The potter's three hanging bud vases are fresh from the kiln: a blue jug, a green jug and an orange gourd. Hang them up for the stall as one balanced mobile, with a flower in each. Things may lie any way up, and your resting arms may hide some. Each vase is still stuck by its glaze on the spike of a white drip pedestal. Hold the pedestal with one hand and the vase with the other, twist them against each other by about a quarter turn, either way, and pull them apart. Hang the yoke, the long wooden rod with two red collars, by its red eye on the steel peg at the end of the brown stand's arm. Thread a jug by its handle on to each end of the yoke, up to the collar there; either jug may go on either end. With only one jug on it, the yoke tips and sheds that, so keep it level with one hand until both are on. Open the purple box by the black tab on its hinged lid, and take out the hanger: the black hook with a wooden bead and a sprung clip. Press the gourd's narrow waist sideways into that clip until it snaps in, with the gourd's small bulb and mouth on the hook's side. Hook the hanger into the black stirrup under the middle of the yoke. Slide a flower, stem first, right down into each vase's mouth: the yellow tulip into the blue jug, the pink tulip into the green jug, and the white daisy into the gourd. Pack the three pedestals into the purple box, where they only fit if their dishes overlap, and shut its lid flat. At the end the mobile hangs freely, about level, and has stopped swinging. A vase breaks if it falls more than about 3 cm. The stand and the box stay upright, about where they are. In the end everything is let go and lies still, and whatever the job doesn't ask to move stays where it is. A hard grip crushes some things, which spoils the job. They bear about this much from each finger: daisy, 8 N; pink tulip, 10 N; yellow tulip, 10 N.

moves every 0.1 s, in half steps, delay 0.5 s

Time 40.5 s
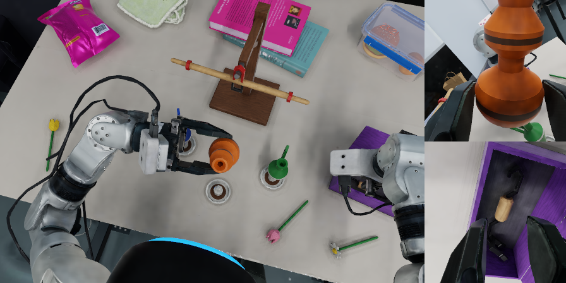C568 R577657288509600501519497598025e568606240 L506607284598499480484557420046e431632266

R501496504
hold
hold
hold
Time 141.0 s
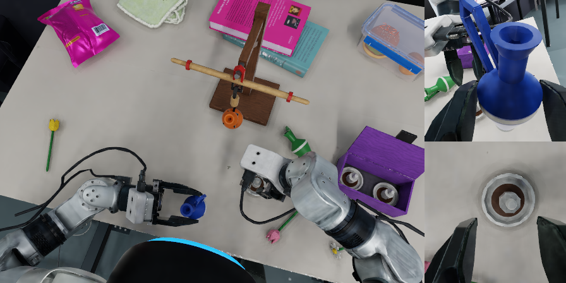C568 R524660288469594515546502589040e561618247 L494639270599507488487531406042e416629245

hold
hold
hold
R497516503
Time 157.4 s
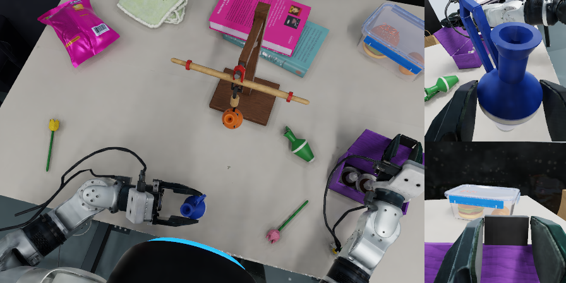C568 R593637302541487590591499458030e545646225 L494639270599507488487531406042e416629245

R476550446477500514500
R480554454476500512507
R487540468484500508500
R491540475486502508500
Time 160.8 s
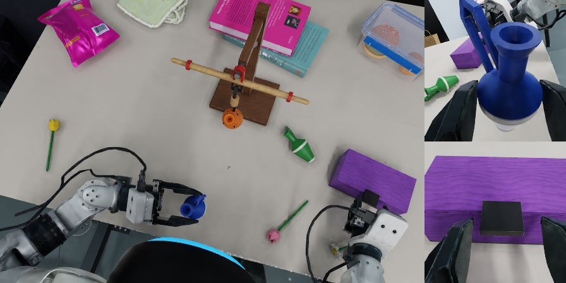C568 R582659278540533586591501458047e538646201 L494639270599507488487531406042e416629245

R507488525468472496500
R507500525466474497500
R501506527466472497510
R495510528466472497510
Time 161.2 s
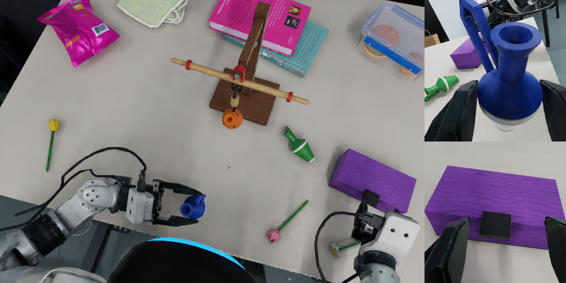C568 R581649275534538586594492467051e544643198 L494639270599507488487531406042e416629245

R490514532466472497506
R484514533466472497500
R476516533465474495500
R470516535465474495500
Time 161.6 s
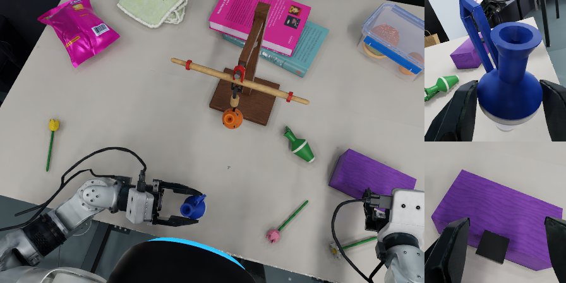C568 R581644281519552583598482488053e559635205 L494639270599507488487531406042e416629245

R462518535463474493500
R460520535463474493500
R455526535463474491500
R455530535464476489500
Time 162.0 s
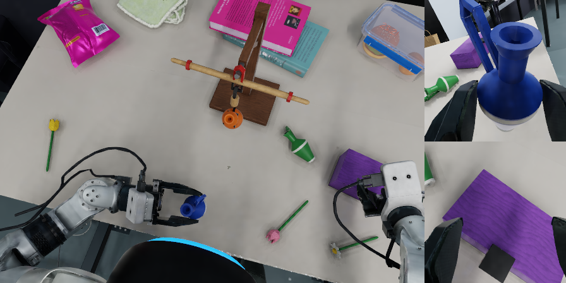C568 R577645288506566575597478512061e567625214 L494639270599507488487531406042e416629245

R476524521475486492500
R475528521477488492500
R470524529480486493500
R468514535483486492500
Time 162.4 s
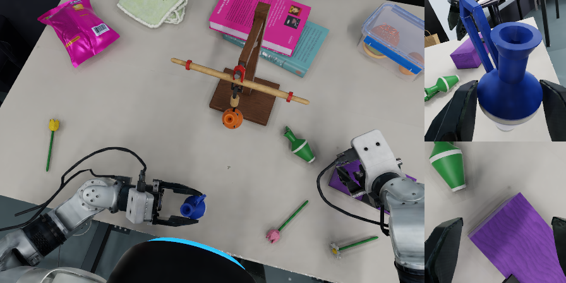C568 R567646297495579561591479536061e570616227 L494639270599507488487531406042e416629245

R480518526485490491500
R483516523488492493500
R486510524492494494500
R492504523497496495500
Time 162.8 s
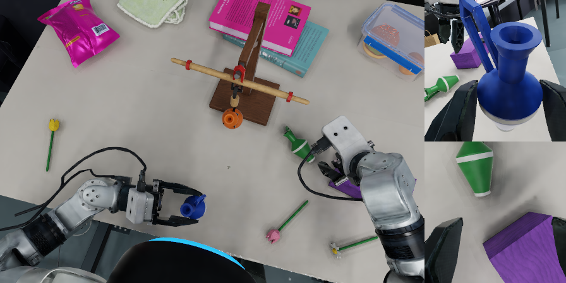C568 R559651301491589546584482551061e568613239 L494639270599507488487531406042e416629245

R495498522499498496500
R495494522499498498500
R495492522499498498500
R495492520
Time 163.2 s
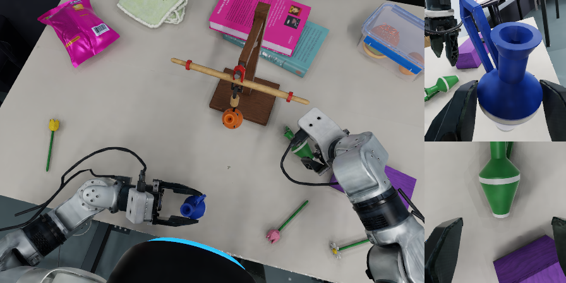C568 R553656305490593535578486561061e563612247 L494639270599507488487531406042e416629245

R495492520501498496500
R497490519
R501486518
R504484515
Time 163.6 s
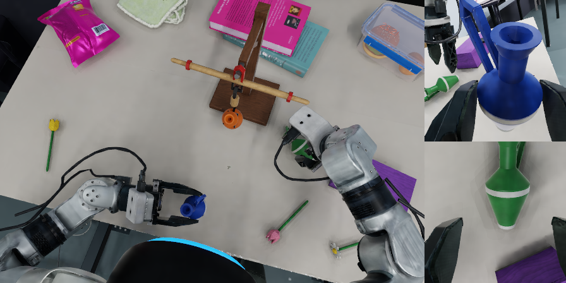C568 R550659306490595530576487564061e561612251 L494639270599507488487531406042e416629245

R504482515
R504482515
R504482515
R503486510
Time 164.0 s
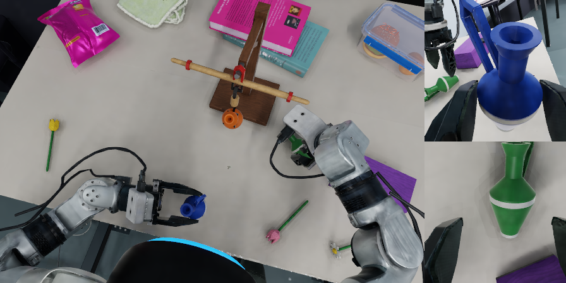C568 R549660307490596528574488566061e559612253 L494639270599507488487531406042e416629245

R500490506
R499494504
R501496502
hold
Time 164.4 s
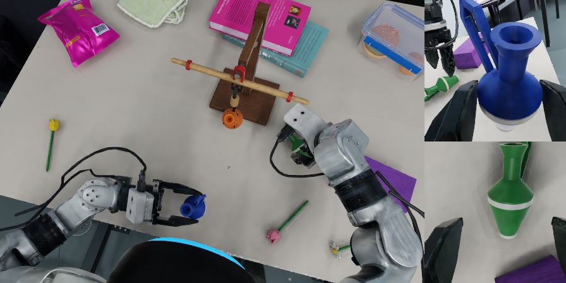C568 R549660308491595528574488566061e559611253 L494639270599507488487531406042e416629245

hold
R500520506498500501500
R499536511496498501500
R503536510
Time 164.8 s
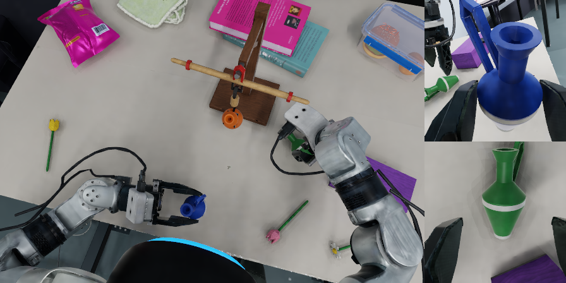C568 R549658309491595530575486565061e558611253 L494639270599507488487531406042e416629245

R507538502
R502536501
R501534504
R504524501
R506522498
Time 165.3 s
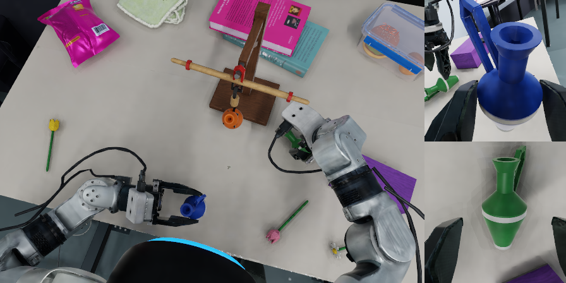C568 R548661311490595530574487566061e557612255 L494639270599507488487531406042e416629245

R504522499
R500524500
R502524499
R501522498
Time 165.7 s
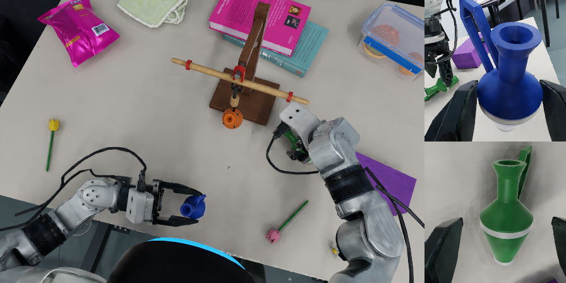C568 R548666312490595529574488566061e555614256 L494639270599507488487531406042e416629245

R503518497
R503516497
R503512497496500499466
R503510495496500499466
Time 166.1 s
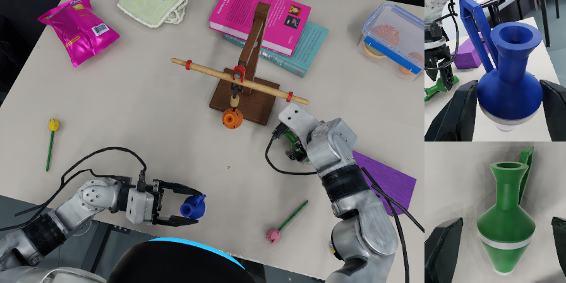C568 R548668313490595529574488566061e554616256 L494639270599507488487531406042e416629245

R503506495496500499480
R501504496498498499486
R501504496499498498486
R501504496499500498486
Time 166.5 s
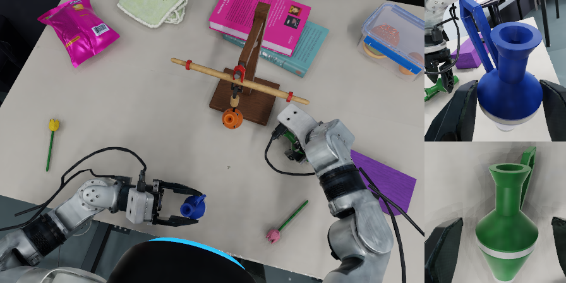C568 R548670313490595529574488566055e553616257 L494639270599507488487531406042e416629245

R501504496
R503504497
R501504498
R501504498
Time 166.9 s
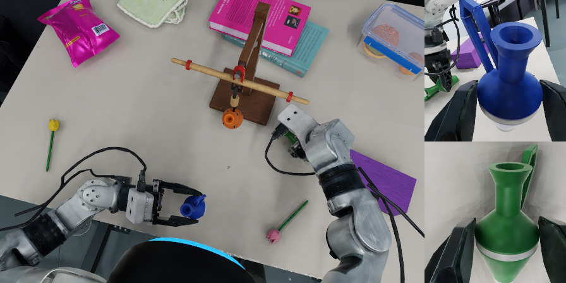C568 R548671313490595528574488566042e552616257 L494639270599507488487531406042e416629245

R501504498
R501504498
R501504498
R501504498
R504476499501500502490
R508448500
R513434511512498507490
R516434523523498510490
R525444531533498514490
R532450535539498516490
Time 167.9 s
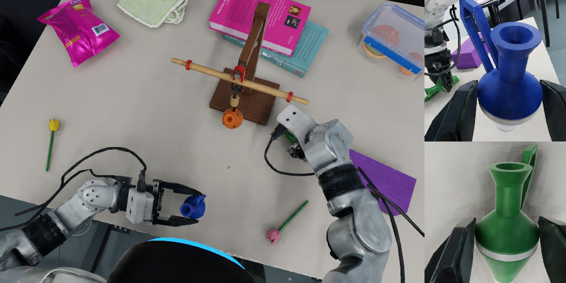C568 R549670313491596528574488566042e553616257 L494639270599507488487531406042e416629245

R535454538546498517490
R533450541548500518490
R531446539550500518490 L481496522504494501490
R531446537550500518490 L462490545509488502490
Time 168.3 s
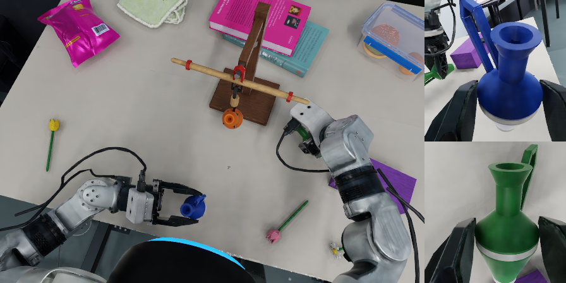C568 R553662314489593534575486564042e557613254 L494639270599507488487531406042e416629245

R519456526536500511490 L468490542508490500490
R515454525535500514490 L465486547510490499490
R518452522539500515490 L457486555511488501490
R515462517532500512490 L466488544508488500490
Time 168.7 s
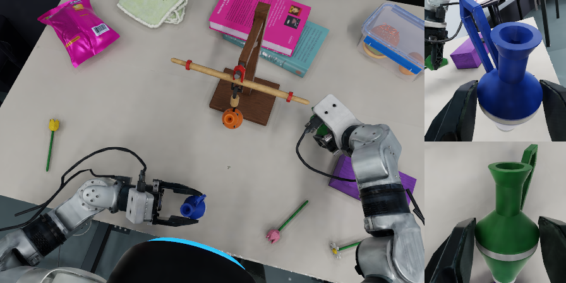C568 R561657318481582554577478559042e562615248 L494639271599507489487531406042e416629245

R512456513536500511490 L465486548510488499490
R510452514540502512490 L459484556512486499490
R507458511532502510490 L465486548508488500490
R503452512536502511490 L464486551508486500490
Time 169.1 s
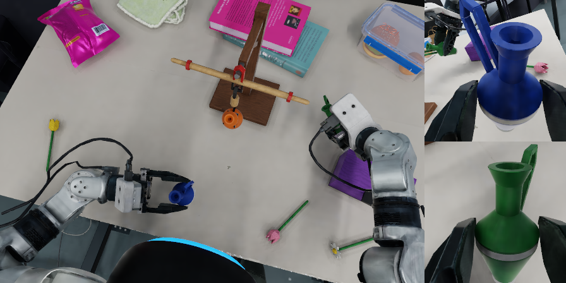C568 R565652322476568570580473554042e563617245 L488638278599509495492535407042e415627245

R498450507541500514490 L460482560510484499490
R497456505532500512490 L468484550508488498490
R490450503537500513490 L469484554507486496490
R487450499541500514490 L467482563509484494490
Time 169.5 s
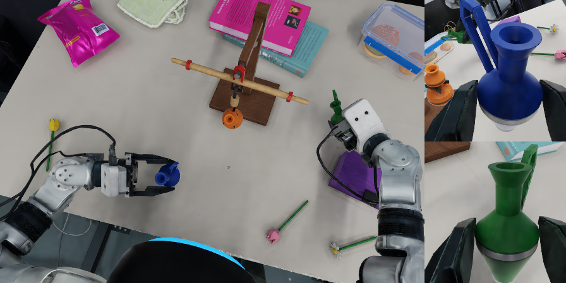C568 R567649323473553580582469548042e564620241 L482636286600509502498540408042e415626247

R487454499534498512490 L473484553507486496490
R482448496536500511490 L474484557505484495490
R477446490541502514490 L476480566505482495490
R479454491534500512490 L479482555505484495490
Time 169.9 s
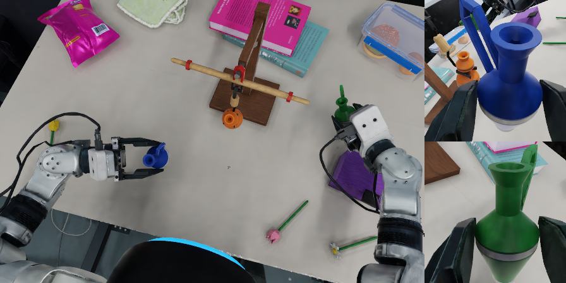C568 R567645323471537588584466542042e564623238 L477635294599509509504544410042e416626249

R475446490538500513490 L484486556502482493490
R471444483543500514490 L489482567501480489490
R458444474548500516490 L497476583500478485490
R457436470552502515490 L504482586498478486490
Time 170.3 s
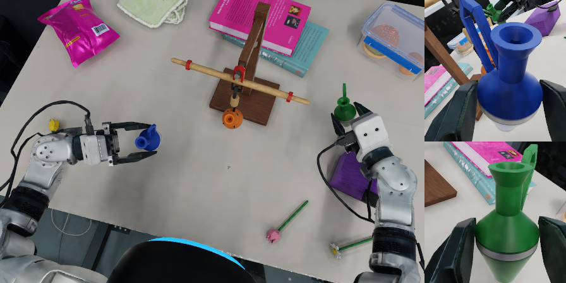C568 R565641322470520593587465535042e563627235 L473632303598506517512547413042e418627252

R450438466552502515490 L513484581496480485490
R449440464549502514490 L517486572494484485490
R466452472536500509490 L511492549496490491490
R469458475531500506490 L513496534496492493490
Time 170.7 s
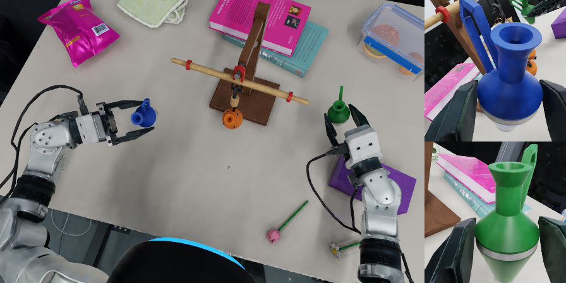C568 R560637319470499595590466528042e561633231 L471629314596499527524548416042e422629258

R469466477526500505490 L515494527497494495490
R465470476526500505490 L521490525498496494490
R474474480520500505490 L516490521
R478478485516500504490 L514492513499498498490
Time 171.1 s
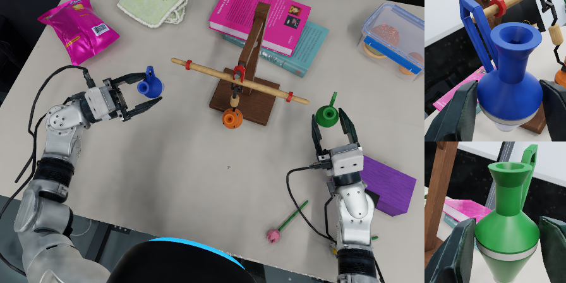C568 R552630314473473592593469518042e556639228 L474625327593490537537544418042e429631266

R479482491511498503490 L512494507
R478484493511498503490 L515492502
R478486493509498504490 L516492500
R478484493509498502490 L516492500502500499490
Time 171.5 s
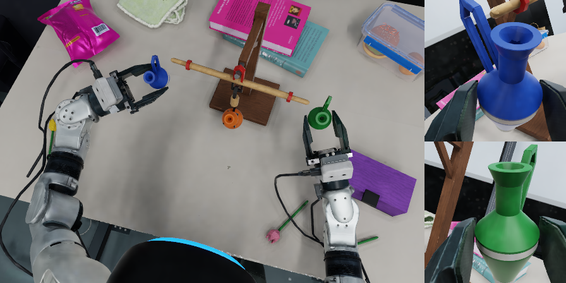C568 R547626311475460588594470513042e553642227 L476625332591487540541540418042e432631268

R478484493509498502490 L516492500
R480488495509498502490 L515492500
R486490495507498502490 L509492502
R492490494 L505494503
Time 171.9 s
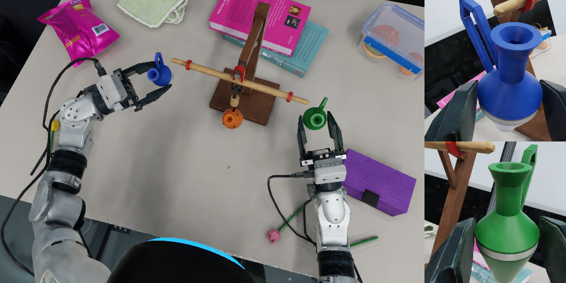C568 R544625311476455586595471511042e551643227 L478625333590487541543539419042e433631269

R495490495 L504492501
R495488495 L504492501
R495490495 L504492501
R495490495 L503492503
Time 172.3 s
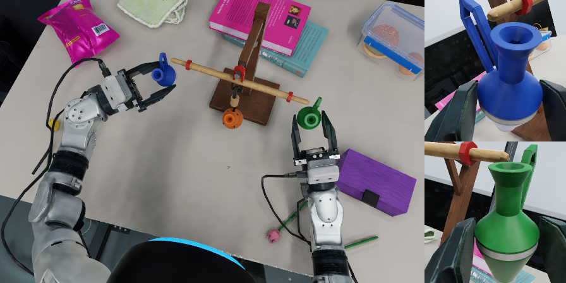C568 R542624310477453585595471510042e549644228 L480625332590487541543539419042e433632269

R495492497 L501494502
R498496499
hold
hold
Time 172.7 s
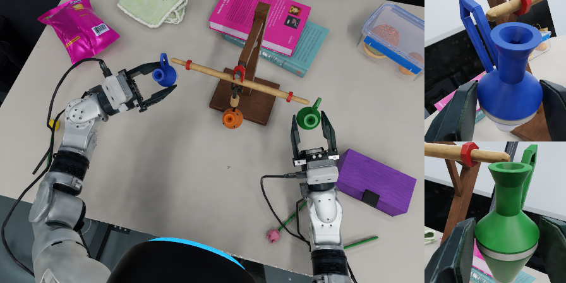C568 R542624310477452585595471510042e549644228 L480624332590487541543539419042e433632269

R494500502498498499490 L506498498
R490500501498496499490 L512498499499498498490
R485500504498494499490 L517498495
R485502504 L519500495498498501490
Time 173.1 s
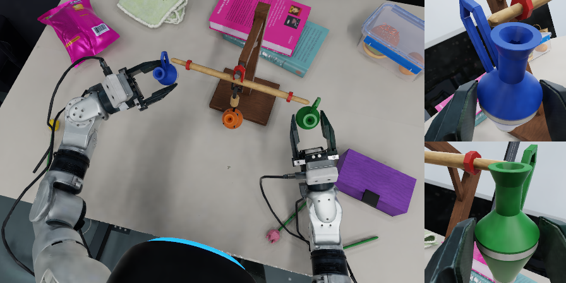C568 R541623310476451584595471510042e549644228 L480624333590487541543540419042e433631269

R481502507 L523502492
R478502510 L524500490
R476500510 L524500490
R478500510 L522500490
R483502507 L515500494
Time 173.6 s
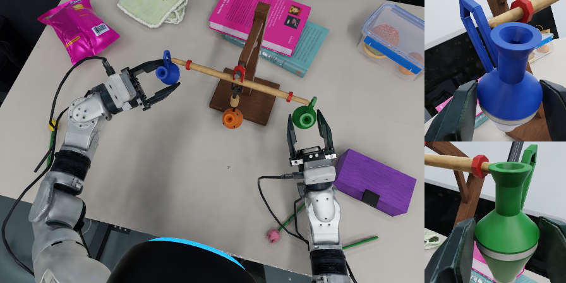C568 R539622310474452584595471513042e549644228 L482623333590486542544539419042e433632269

R485500506 L515502494
R485500506 L515504494
R485500506 L514504492
R489504505 L511506493
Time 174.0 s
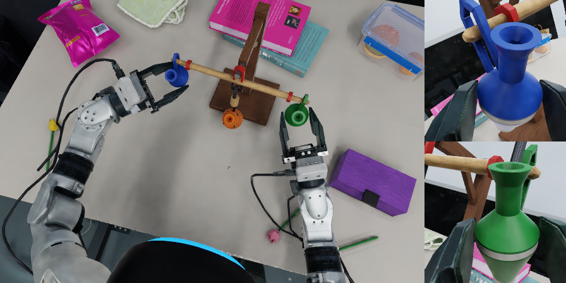C568 R536622311474452584595472513042e547645229 L486623331590487543544539419042e432632268

R493506504 L509506496
R495508503 L505508497
R497510503 L503510497
R499506502 L501506498
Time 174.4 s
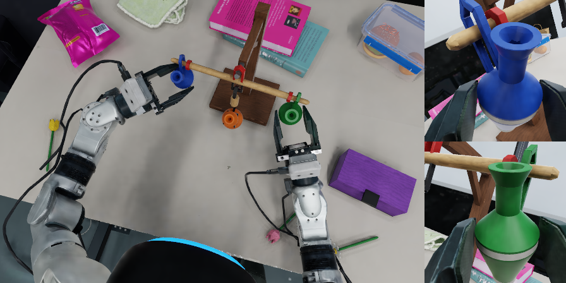C568 R533623312474452584595471513042e546645230 L488623330589487543544539419042e432633268

L501504498
hold
hold
hold
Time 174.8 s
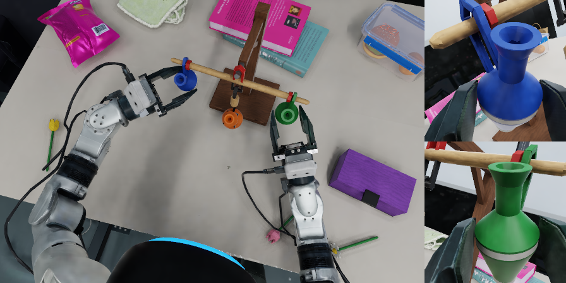C568 R532624313474452584595471513042e545645230 L490625330590487543544539419042e433633267

hold
hold
hold
hold
hold
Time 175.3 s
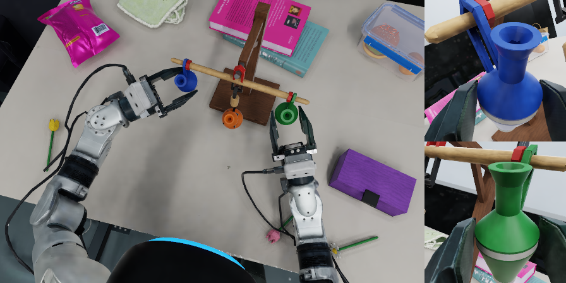C568 R532624313474452584595471513042e545645231 L490625330590487543544539419042e433634267

hold
R500502500501502502490 L501500502
R499502498502504501490 L501502502498500501490
R500502500502504501524 L499502502499500502525
R500502500500504500524 L500500500499500502525
R502502499501502502517 L500500500501500502517
hold
L499502502
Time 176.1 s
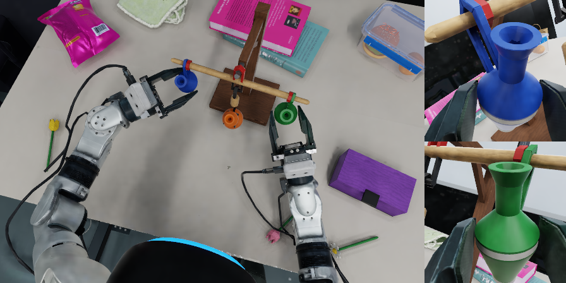C568 R532624313474452584595472513042e545645231 L490625330590487543544539419042e433634267

hold
hold
hold
hold
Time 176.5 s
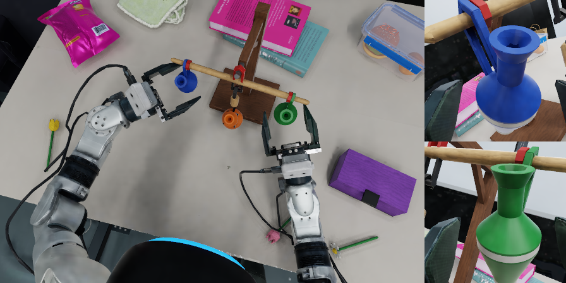C568 R531624313475451583595472512065e544646231 L490625329590487542544539419065e433634267

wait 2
R508514475498500499500 L472508489498498501500
R516530450 L445512479
R509518456 L454504481
R510508458499496490500 L459504492497496497500
R514512453496496485500 L451520501490490501500
R521516447490496476490 L442540517480482503490
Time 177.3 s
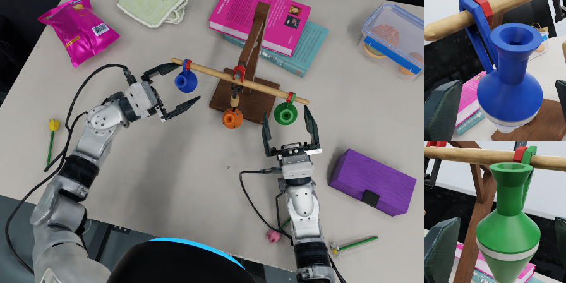C568 R532625312476451584595472511065e544646230 L489626330590488543544539419065e432634267

R521508453487494473490 L445546533476478504490
R515500471491496480494 L462536529480482503494
R516500473488496478500 L459538533479478506500
R522504467482494472500 L455542541473474509500
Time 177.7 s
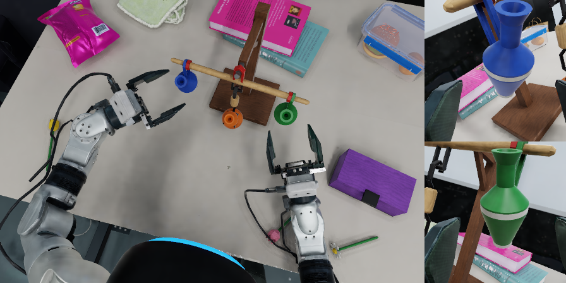C568 R534630304474454585594469512065e546646223 L481629327589491545545538419065e428633263

R520502474486496477500 L465536532477480506500
R521500476488496478491 L464534530475480507490
R525506469485496473491 L457536534473474507490
R532512458478496462495 L448540537468470511495
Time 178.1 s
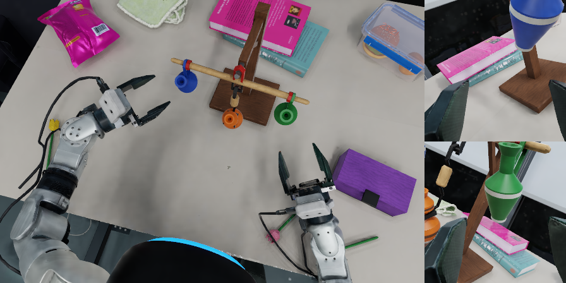C568 R537633297465465587588456518055e552643213 L473636332584499555552530420056e427633262

R531508459480496462500 L445540533466468511500
R531508461480496462490 L441536526464468512491
R533508460480496462490 L443534519463468510491
R535510460480494462495 L441532511465468509495
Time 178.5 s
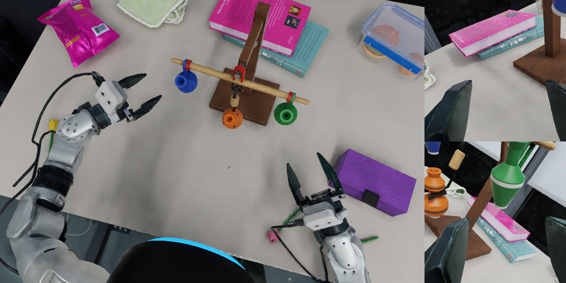C568 R540634291457480588579444526049e558637207 L467642338575512565561523424049e426631262

R535510460480494462500 L441532505465470509500
R535512460481494459490 L437532496465470509490
R535514460481494458490 L435530490463468510490
R535516462481494458495 L435530480464468512495
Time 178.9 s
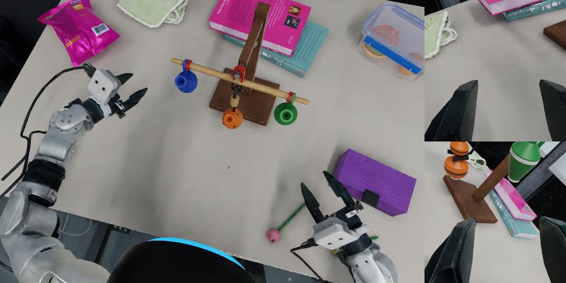C568 R545638283452504588563432538040e563626200 L458648344560531574573514434040e424627263

R537516461481494458500 L433528474466468511500
R537518461481494458491 L431528464466470511491
R537520461481494458491 L427526459465468509491
R537522461481494458495 L428522453465468509495
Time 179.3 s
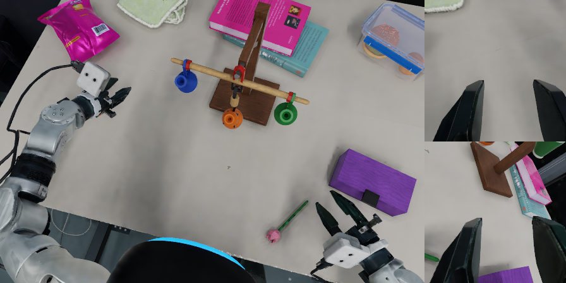C568 R550642275452528583545426551030e565616195 L447653345544550575584507446031e422623264

R539524461481494458500 L429520448467468509500
R531514475488496470500 L451514461477478506500e494496491
R531516475488498472500 L450510459479480506500e494496491
R533522469484498469500 L440504454477478508500
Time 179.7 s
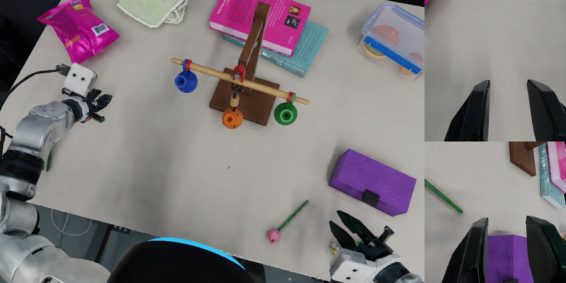C568 R555646267458550576524426562022e565609191 L435658341525567570592505461022e420619263

R530520471485500473500 L445504457478480510500
R532518473485498473500 L449498456477478508500
R532520471485500473500 L446498452477478508500
R531520469484500471500 L444494453479478508500
